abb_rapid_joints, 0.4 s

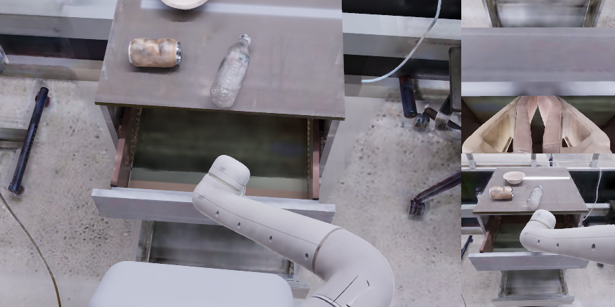R joints 5 11 44 107 -32 52 -117, 525 -4 -124, 40 1 -92, -2 100 1, 0. Camera -53 -69 1121, 48 4 -88, 9 -100 0
MoveAbsJ [4.9,11.1,43.9,106.9,-31.6,52.0,-117.0], vmax, fine, tool0;
g_MoveTo 0.0;

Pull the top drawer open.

MoveAbsJ [4.7,10.8,44.4,107.6,-30.6,52.6,-117.2], vmax, fine, tool0;
